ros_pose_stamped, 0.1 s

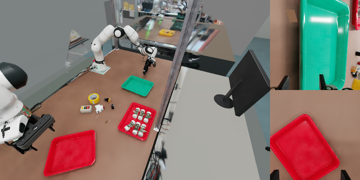R 548 -531 426, 3 1 -100, 7 -100 -1, 89. L 627 577 89, -6 -78 -62, -1 -62 78, 49. Camera 1007 -563 968, -29 65 -70, 91 42 2
right_pose: {position: {x: 0.5483, y: -0.5311, z: 0.4260}, orientation: {x: -0.999, y: -0.035, z: -0.014, w: 0.004}}
right_gripper: {position: 0.0888}
left_pose: {position: {x: 0.6273, y: 0.5770, z: 0.0895}, orientation: {x: 0.900, y: -0.020, z: -0.026, w: 0.434}}
left_gripper: {position: 0.0487}

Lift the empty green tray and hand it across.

left_pose: {position: {x: 0.6342, y: 0.5728, z: 0.0767}, orientation: {x: 0.896, y: -0.036, z: -0.023, w: 0.442}}
left_gripper: {position: 0.0486}
